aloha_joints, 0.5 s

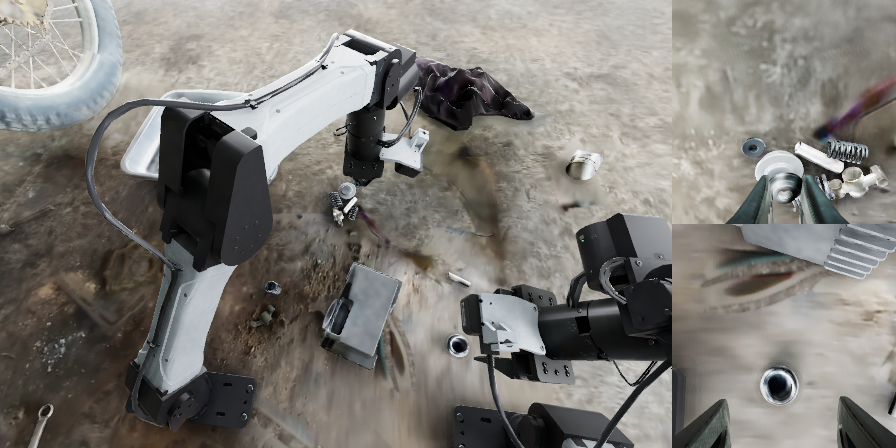R joints -2 56 39 -74 -30 -94, 123 -172 110, 0 50 -87, 100 3 2, 54. L joints -31 136 124 -76 0 59, 402 10 73, 3 -1 -100, -100 0 -3, 17. Camera 52 -2 562, 44 10 -89, 11 -99 -5
[-0.549, 2.382, 2.170, -1.332, -0.006, 1.028, 0.17, -0.028, 0.984, 0.676, -1.284, -0.525, -1.638, 0.55]

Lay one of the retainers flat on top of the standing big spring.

[-0.536, 1.984, 1.590, -1.135, 0.000, 0.895, 0.03, -0.028, 0.984, 0.676, -1.284, -0.525, -1.638, 0.55]
